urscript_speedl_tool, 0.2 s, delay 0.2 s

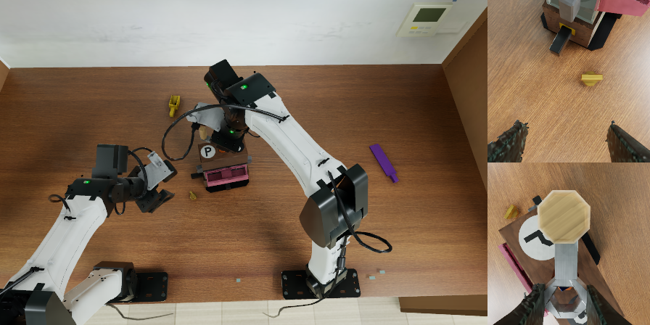R -42 668 372, -27 96 12, 31 -3 95, 28. L -202 765 284, 45 82 35, 62 0 -79, 57. Camera 878, 1 90 43, 100 -2 0

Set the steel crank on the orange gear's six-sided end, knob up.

speedl(in_tool([0.000, 0.000, 0.000, 0.00, 0.00, 0.00]), a=5) # right
rq_move(255) # right
speedl(in_tool([0.000, 0.000, 0.000, 0.00, 0.00, 0.00]), a=5) # left
rq_move(101) # left
